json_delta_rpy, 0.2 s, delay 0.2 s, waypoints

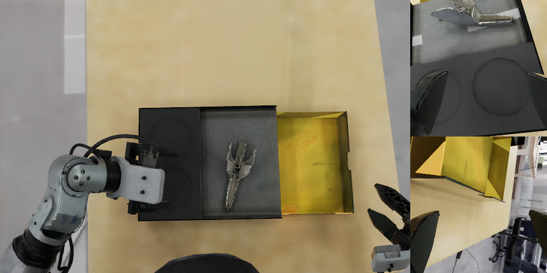R 147 -301 88, 76 45 -47, 48 9 87, 81. L 219 60 135, -6 -73 -69, -95 24 -18, 74. Camera 149 5 859, 19 -2 -98, -10 -99 0

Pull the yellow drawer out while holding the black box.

{"right": {"position": {"x": 3.3, "y": -5.0, "z": 3.3}, "rotation": {"roll": -0.6, "pitch": -1.3, "yaw": -0.6}, "grip": 1.00}, "left": {"position": {"x": 0.2, "y": 1.8, "z": 3.7}, "rotation": {"roll": -0.5, "pitch": 0.2, "yaw": -0.6}, "grip": 1.00}}
